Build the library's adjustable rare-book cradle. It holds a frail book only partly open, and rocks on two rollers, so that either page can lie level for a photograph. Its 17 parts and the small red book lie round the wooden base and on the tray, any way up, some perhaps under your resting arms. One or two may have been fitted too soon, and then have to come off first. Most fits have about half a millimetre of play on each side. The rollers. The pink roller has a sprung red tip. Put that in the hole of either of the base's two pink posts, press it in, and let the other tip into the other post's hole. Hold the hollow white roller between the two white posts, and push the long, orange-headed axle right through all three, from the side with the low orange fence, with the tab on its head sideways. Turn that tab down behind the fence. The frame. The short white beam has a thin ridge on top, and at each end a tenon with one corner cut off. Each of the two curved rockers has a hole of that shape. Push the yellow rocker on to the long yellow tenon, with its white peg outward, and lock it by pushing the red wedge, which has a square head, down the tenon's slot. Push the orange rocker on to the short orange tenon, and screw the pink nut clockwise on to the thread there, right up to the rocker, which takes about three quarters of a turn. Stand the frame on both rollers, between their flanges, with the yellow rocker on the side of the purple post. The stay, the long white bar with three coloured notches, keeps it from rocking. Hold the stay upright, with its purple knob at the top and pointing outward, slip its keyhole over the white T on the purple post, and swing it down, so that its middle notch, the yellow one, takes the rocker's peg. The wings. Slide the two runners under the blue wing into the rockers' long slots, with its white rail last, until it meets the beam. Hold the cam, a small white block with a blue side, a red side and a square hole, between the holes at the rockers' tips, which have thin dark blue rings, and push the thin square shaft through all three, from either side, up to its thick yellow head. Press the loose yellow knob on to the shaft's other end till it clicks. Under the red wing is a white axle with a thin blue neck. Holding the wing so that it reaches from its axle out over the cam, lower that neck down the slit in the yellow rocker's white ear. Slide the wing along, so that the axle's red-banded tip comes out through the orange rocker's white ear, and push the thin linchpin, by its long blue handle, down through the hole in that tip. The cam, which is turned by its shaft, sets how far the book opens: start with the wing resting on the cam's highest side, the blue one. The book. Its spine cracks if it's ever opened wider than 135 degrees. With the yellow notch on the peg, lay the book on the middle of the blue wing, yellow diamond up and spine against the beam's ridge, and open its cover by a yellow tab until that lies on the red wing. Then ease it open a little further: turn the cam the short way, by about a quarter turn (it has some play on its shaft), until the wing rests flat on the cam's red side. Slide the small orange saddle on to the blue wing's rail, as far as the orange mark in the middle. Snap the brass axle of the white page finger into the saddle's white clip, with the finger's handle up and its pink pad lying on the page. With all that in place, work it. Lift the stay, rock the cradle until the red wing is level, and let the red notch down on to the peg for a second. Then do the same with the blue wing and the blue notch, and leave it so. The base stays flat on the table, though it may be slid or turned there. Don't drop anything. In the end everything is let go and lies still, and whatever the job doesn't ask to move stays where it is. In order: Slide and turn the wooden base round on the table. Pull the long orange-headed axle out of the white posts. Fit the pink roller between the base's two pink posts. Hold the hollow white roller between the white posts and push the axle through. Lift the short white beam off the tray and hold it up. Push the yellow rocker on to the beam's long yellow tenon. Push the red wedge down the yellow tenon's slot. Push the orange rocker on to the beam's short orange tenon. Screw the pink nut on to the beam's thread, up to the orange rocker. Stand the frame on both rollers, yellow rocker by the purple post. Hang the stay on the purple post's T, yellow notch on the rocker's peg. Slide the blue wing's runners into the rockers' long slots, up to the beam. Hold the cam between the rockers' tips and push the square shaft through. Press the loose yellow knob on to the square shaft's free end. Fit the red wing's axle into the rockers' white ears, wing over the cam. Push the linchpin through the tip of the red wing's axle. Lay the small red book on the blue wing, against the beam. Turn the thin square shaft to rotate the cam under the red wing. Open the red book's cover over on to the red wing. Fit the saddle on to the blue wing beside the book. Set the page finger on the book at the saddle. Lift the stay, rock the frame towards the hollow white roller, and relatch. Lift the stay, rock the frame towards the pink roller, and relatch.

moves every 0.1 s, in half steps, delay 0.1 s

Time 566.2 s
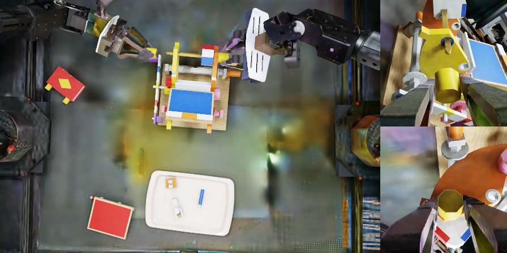C588 R512683297449586495490488401022 L475681298593515467491421440021

L518492497
L507494502
L505494504
L504494505
L504494505
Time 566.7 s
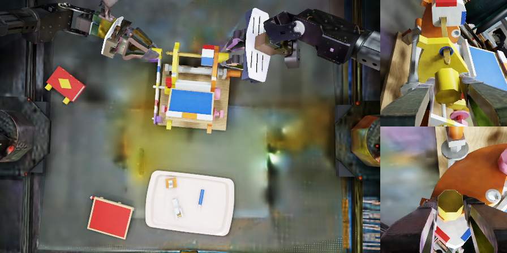C588 R512683297449586495490488401022 L478681298594514469491421439021

L502496503
hold
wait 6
L506498498501500502490
L512496499503498500490
L510496497
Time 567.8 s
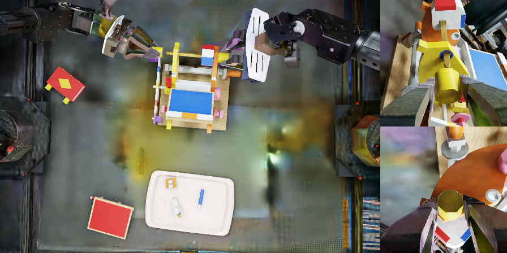C588 R512683297449586495490488401022 L479680299594513469491422439021

L508496497
L504496499
L503496500
L503496500
L501496502
hold
L500496500
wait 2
